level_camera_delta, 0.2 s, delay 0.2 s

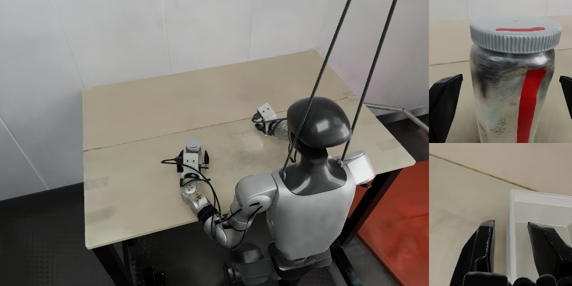R 182 899 916, -35 54 76, 84 -17 51, 26. L -71 876 744, 3 2 100, 100 -1 -3, 77. Camera 944, 0 74 67, 100 0 0

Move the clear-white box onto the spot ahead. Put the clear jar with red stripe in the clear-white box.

R500500500500500500474 L500500501500500500458
